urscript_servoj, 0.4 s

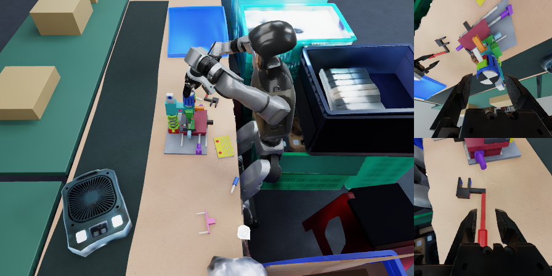R joints -5 -75 23 36 42 -32 72, 199 -292 50, 28 65 -71, 94 -35 6, 31. L joints -136 25 -102 41 -2 -78 -55, 280 -31 241, 23 -14 -96, 59 80 2, 56. Camera 260 737 948, -3 -61 -79, -100 5 0
servoj([-0.0893, -1.3142, 0.3932, 0.6350, 0.7269, -0.5636, 1.2611]) # right
rq_move(159) # right
servoj([-2.3702, 0.4336, -1.7802, 0.7161, -0.0385, -1.3547, -0.9540]) # left
rq_move(82) # left

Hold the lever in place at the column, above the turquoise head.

servoj([-0.0977, -1.2919, 0.4021, 0.6731, 0.7371, -0.5376, 1.2879]) # right
rq_move(161) # right
rq_move(81) # left
